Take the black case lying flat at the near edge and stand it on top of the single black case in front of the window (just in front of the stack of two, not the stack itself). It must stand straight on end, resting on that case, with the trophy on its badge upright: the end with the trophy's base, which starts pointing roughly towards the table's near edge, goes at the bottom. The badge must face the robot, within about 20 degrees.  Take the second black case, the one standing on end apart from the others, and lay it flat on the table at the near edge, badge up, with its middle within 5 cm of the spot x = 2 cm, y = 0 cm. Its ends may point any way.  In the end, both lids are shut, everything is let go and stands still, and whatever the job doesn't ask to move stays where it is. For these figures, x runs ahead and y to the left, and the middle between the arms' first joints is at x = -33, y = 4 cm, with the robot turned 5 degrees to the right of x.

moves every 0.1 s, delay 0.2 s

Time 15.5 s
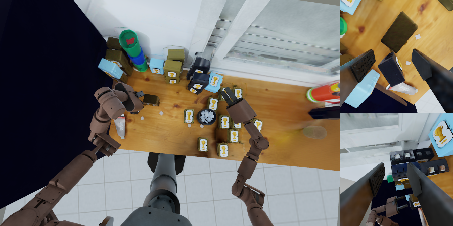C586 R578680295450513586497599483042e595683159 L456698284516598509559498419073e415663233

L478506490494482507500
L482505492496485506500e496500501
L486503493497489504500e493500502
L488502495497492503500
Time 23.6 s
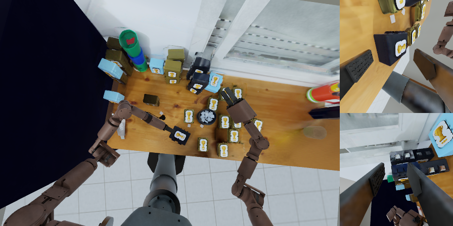C586 R578680295450513586497599483042e595683159 L503717239572557460549418472081e405679215

hold
hold
hold
hold
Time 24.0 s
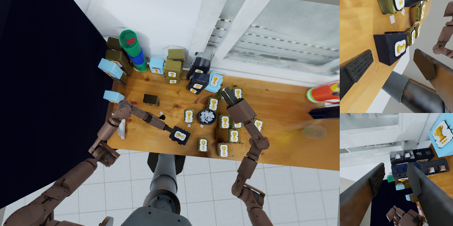C586 R578680295450513586497599483042e595683159 L503717239572557460549418472081e405679215

hold
hold
hold
hold
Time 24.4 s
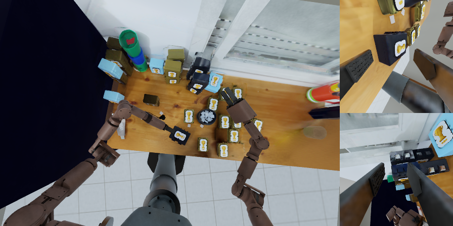C586 R578680295450513586497599483042e595683159 L503717239572557460550418472081e405679215

hold
hold
hold
hold
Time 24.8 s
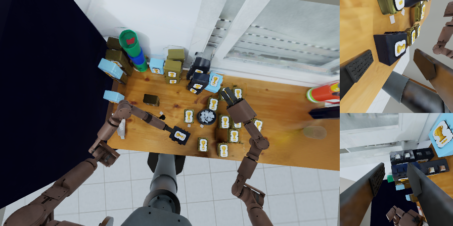C586 R578680295450513586497599483042e595683159 L503717239572557460550418472081e405679215

done
